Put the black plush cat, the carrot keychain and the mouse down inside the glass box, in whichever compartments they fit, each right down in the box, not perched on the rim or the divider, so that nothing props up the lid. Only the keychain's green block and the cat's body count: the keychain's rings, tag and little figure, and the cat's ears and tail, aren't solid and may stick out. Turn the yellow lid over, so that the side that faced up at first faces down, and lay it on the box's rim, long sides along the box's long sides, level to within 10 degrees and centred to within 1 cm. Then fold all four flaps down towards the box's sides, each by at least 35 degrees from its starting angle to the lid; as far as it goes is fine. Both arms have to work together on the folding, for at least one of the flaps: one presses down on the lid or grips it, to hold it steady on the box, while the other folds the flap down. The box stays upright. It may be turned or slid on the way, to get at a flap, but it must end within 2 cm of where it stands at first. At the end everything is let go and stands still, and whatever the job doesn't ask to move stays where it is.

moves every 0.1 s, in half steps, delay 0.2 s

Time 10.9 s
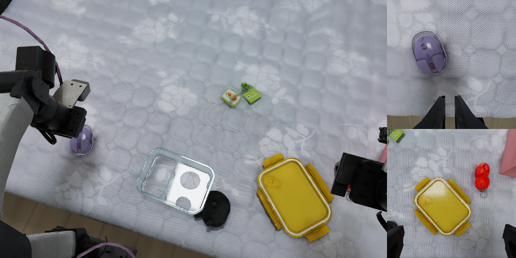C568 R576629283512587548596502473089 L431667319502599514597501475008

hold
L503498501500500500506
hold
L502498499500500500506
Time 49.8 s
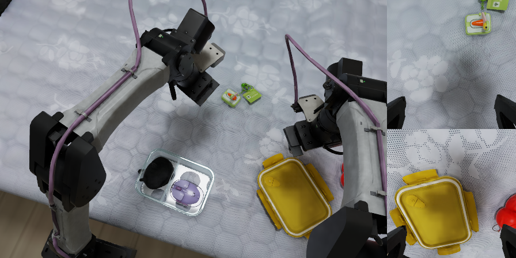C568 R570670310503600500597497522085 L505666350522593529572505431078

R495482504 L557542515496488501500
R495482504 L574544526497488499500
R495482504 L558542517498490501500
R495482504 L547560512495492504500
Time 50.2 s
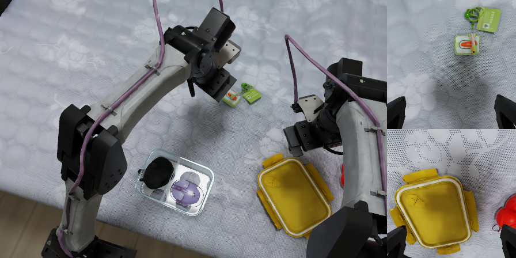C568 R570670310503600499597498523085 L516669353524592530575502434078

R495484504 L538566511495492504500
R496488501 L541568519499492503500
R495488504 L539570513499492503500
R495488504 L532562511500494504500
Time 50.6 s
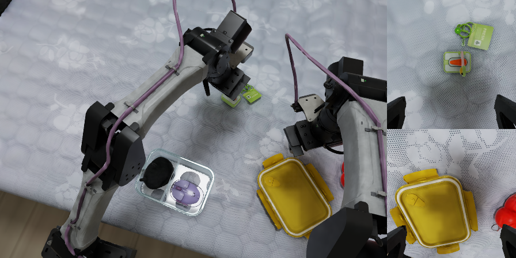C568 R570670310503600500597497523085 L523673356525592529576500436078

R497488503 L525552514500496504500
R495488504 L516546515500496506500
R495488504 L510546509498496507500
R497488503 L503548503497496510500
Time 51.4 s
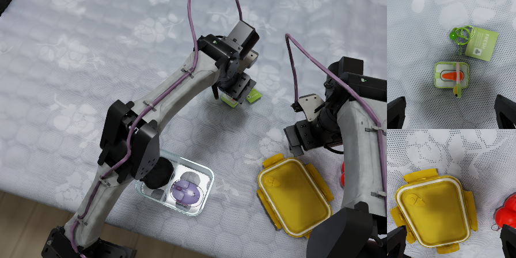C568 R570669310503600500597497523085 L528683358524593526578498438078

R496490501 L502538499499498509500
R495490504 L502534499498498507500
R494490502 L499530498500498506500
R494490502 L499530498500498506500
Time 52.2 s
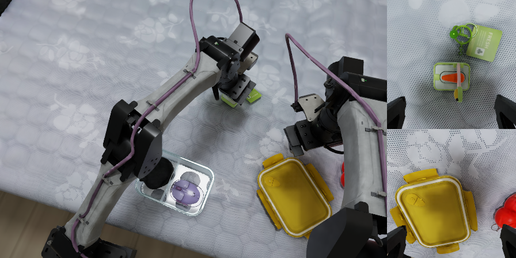C568 R570669310503600500597497523085 L528686358523594525578498438078

R496490501 L502528499500498506500
R496490501 L502528499500498506500
R494490502 L502528499500498506500
R496490501 L502526499500498506500
R496490501 L502526499500500506500
R495490504 L502524499
R497490503 L503516501
R496490501 L503514501
R497490503 L503514501
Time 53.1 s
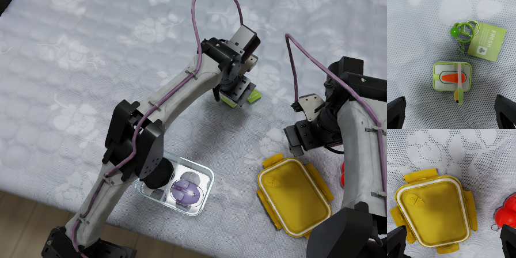C568 R570669310503600500597497523085 L528687358521594525579499438078

R495490504 L503512501
R494490502 L503512501
R494490502 L503512501
R497490503 L503512501
R496490501 L503512501
R496490501 L503512501
R494490502 L503506501
R495490504
R497490503
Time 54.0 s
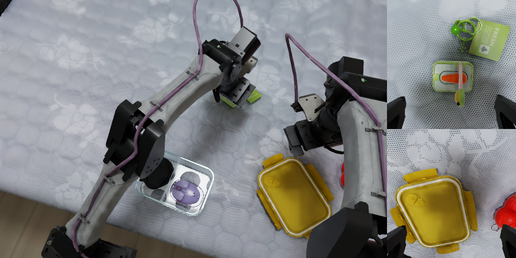C568 R570669310503600500597497523085 L528689358520595525579500438078

R496490501
R497490503
R495490504
R496490501
R496490501
R494490502
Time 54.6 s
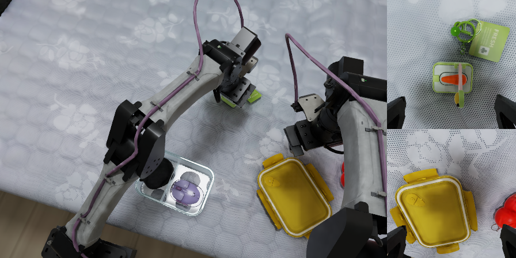C568 R570669310503600500597497523085 L528689358520595525579500438078

R497490503
R497490503 L502520499
R496490501 L504540500500502500500
R495490504 L504554500
R494490502 L504558500498504501500
R496490501 L508554505
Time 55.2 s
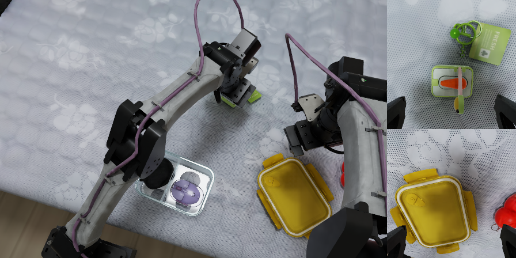C568 R570669310503600500597497523085 L529691358520594526579500438078

R497490503 L508552505
R495490504 L507552506
R494490502 L506552504
R497490503 L503538501
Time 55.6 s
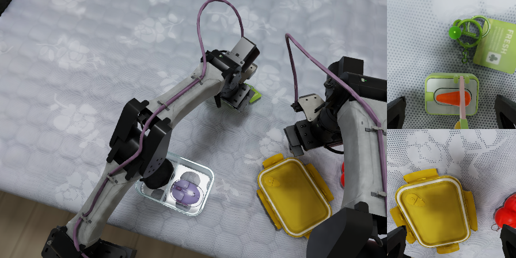C568 R570669310503600500597497523085 L530698359520594526578500438078

R496490501 L501524497
R494490502 L499510496498502501494
R494490502 L498510494498502501494
R497490503 L498510494496502501488
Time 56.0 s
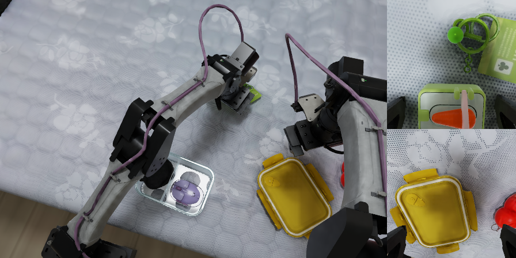C568 R570669310503600500597497523085 L531703360521594526578500438077

R496490501 L497512493496502501488
R495490504 L495510493496502501488
R495490504 L495510493496502501488
R496490501 L495510493496502501488
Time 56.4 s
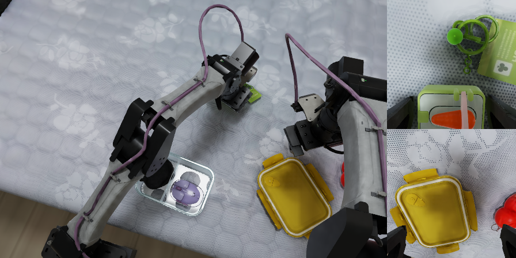C568 R570669310503600500597497523085 L531703360521594527578500438061

R497490503 L495510493496502501488
R496490501 L495510493496502501488
R497490503 L495510493496502501494
R494490502 L495510493497502503494
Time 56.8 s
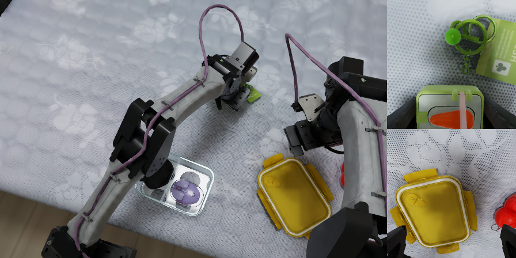C568 R570669310503600500597497523085 L531703360521594527578500437052

R495490504 L493462494498500501494
R497490503 L493416494500500500504
R495490504 L491370486503496497500
R497490503 L492330484510494492500
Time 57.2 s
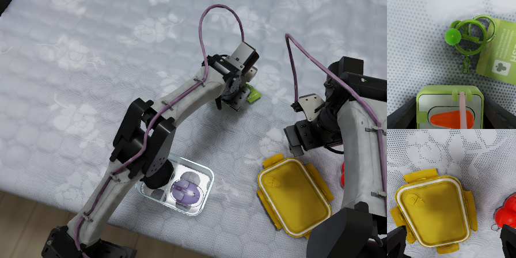C568 R570669310503600500597497523085 L531703360520594526578501437051

R496490501 L494354485510494492500
R495490504 L488338468511492489500
R497490503 L482332453509488490500
R497490503 L480364458506488493500
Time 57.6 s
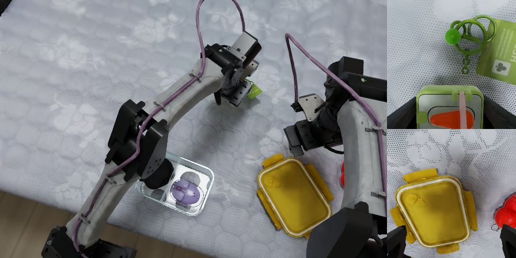C568 R570669310503600500597497523085 L529690357520595526578500437052

R496490501 L471370440506486493500
R494490502 L458382422503484497500
R495490504 L450398408502482499500
R497490503 L457396416507482495500
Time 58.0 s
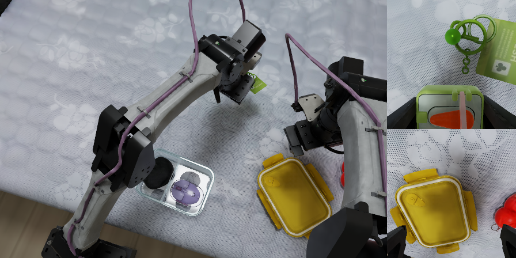C568 R570669310503600500597497523085 L528675352522593528579500439052

R497490503 L460408423508482493500
R495490504 L468430450506484493500
R496490501 L468446450506484493500
R497490503 L465454442507484495500
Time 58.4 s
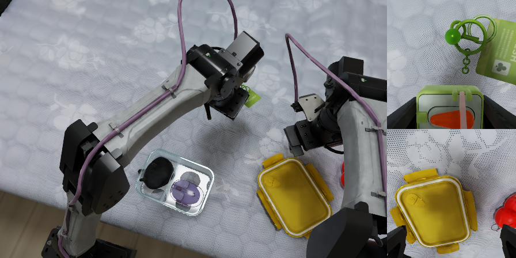C568 R570669310503600500597497523085 L521665335518595527582500443052

R494490502 L457456424507484495500
R496490501 L473444446510486492500
R496490501 L475448452513484489500
R497490503 L470464449511484489500
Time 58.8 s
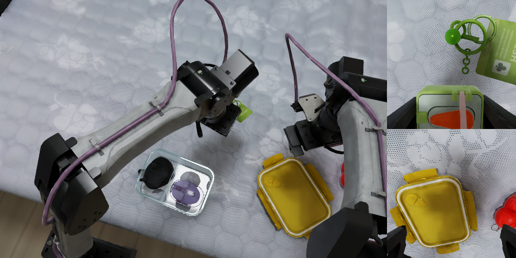C568 R570669310503600500597497523085 L515665324514596525585501447052

R496490501 L459482432508482493500
R497490503 L473474450508486493500
R496490501 L478478459511484489500
R497490503 L476492460511484489500
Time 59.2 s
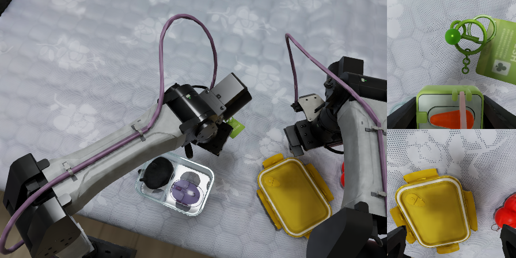C568 R570669310503600500597497523085 L510665315513596526586502450052

R495490504 L465510442508484493500
R494490502 L478496459510486492500
R496490501 L489504476511486489500
R496490501 L494516489511486489500
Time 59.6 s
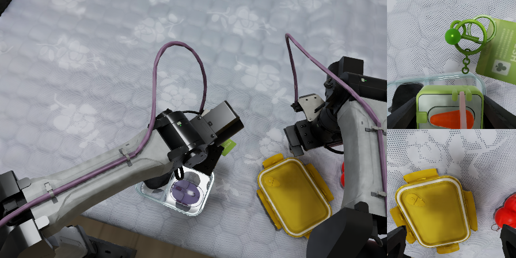C568 R570669310503600500597497523085 L505670303511596526588503453052

R497490503 L491530486509486490500
R494490502 L494522489509488490500
R495490504 L502500499512488487500
R497490503 L507490508512490487500
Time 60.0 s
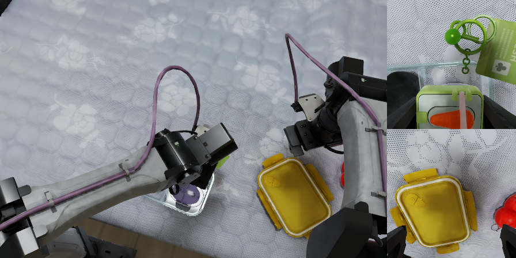C568 R570669310503600500597497523085 L501678298509596526590504456052

R496490501 L509490512512492487500
R494490502 L506494511509492490500
R494490502 L505494509510494492500
R496490501 L506492511508494493500
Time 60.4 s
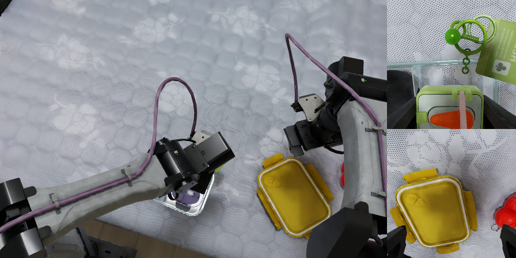C568 R570669310503600500597497523085 L501682297510596527591502458052

R496490501 L505496509509494495500
R496490501 L504498509507494495500
R496490501 L501502508507494495500
R495490504 L501500508506494498500
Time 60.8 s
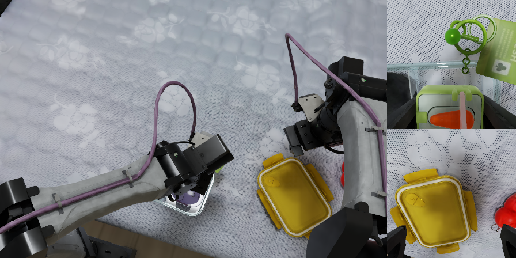C568 R570669310503600500597497523085 L502684298511595528591501458052

R497490503 L501496508506494498500
R497490503 L503490507506494498500
R496492501 L501488508506494498500
R496492501 L501488508506494498500
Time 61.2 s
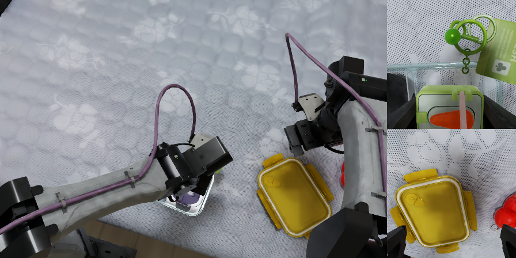C568 R570669310503600500597497524085 L502685297511595528591501459052

R496494501 L501488508506494498500
R496494501 L501488508506494498500
R496492501 L501488508506494498500
R496492501 L500488506506496498500
R496492501 L502488506506496498500
R496494501 L502488506
R497492503 L501488504
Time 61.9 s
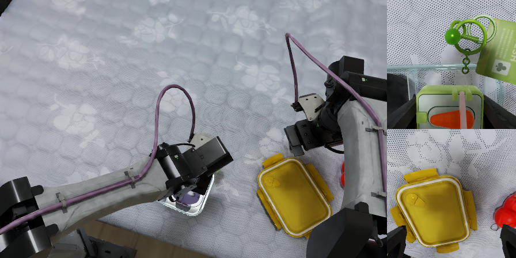C568 R570669310503600500597497524085 L502685298511595529592502460052

R497494503 L501488504
R497494503 L501490504
R496494501 L503490503
R496494501 L503490503
